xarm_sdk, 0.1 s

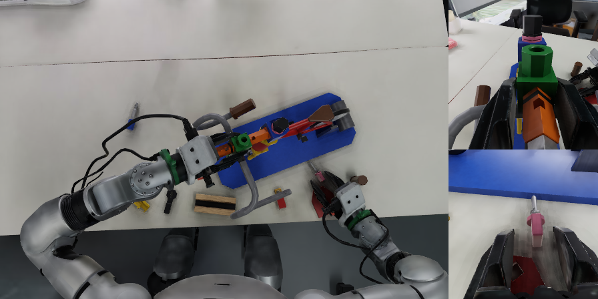R 239 -214 11, 72 50 -48, 57 -82 0, 32. L 281 -21 219, 40 -88 -25, -91 -42 0, 26. Camera 176 -7 862, 15 2 -99, 3 -100 -1
right.set_servo_cartesian([239.0, -213.9, 11.4, -179.9, -61.4, 35.0])
right.set_gripper_position(335)
left.set_servo_cartesian([280.6, -20.7, 218.6, -179.0, -75.6, -66.4])
left.set_gripper_position(272)

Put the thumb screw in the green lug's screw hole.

right.set_servo_cartesian([242.0, -212.8, 11.5, -179.8, -61.4, 34.5])
right.set_gripper_position(343)
left.set_servo_cartesian([280.5, -20.7, 218.7, -179.1, -75.7, -66.2])
left.set_gripper_position(0)
